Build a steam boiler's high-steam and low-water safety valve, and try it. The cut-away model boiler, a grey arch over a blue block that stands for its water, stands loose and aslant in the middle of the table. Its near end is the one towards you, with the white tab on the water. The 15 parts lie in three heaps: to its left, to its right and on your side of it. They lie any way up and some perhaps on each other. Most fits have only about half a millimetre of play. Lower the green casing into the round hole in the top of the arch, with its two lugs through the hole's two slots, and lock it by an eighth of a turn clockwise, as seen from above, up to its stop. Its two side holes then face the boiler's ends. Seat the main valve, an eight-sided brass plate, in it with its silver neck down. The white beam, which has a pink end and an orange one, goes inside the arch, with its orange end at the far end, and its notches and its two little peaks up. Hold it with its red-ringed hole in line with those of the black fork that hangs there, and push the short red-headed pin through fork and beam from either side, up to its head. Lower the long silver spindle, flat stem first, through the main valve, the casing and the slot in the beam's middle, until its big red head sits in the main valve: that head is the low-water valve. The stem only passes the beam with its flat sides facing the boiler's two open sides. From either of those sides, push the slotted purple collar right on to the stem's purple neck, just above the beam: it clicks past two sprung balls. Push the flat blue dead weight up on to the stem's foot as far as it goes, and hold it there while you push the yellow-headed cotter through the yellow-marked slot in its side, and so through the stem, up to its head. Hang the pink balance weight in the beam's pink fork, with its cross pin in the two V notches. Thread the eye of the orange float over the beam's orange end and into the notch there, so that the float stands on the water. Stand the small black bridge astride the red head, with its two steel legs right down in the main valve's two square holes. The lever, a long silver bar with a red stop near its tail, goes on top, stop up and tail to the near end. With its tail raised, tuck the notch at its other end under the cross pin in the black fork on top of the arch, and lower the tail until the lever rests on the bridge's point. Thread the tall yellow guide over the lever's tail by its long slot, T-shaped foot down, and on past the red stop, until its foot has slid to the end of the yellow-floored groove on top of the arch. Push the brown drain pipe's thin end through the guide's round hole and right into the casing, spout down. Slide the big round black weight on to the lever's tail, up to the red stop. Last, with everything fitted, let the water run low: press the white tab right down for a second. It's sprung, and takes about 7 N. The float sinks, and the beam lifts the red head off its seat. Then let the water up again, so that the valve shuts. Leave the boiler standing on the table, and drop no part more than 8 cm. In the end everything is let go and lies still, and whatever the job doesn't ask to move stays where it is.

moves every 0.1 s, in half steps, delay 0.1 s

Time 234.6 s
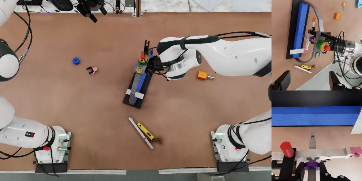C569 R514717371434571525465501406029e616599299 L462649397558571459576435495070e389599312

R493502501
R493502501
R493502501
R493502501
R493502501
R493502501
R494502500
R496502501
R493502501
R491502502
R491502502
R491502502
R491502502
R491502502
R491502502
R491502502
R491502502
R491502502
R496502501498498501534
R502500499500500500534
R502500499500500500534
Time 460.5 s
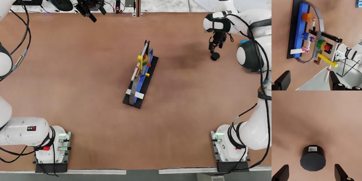C569 R647746418523592467582501558080e627624336 L462649397558571459576435494069e385599312

L517540456500500500460
L525556434502502499460
L537578405503502497461
L544592383502502496472
L549598370504500489487
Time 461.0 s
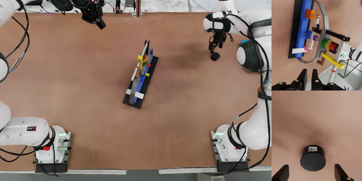C569 R647746418523592467582501558080e627624336 L464658390556572459577437494006e386596306

L548600366507500483500
L547602367513500475500
L546600370516500470500
L553600375521498466500
L558598381522498465500
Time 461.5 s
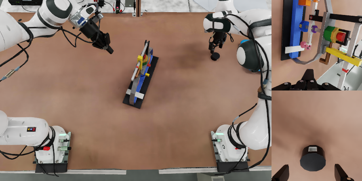C569 R647746418523592467582501558080e627624336 L473679367563568462570429490000e388590290

L574590402524498469500
L590580420521498472500
L593560446516498478500
L592546463510500484500
L577528482505500488500
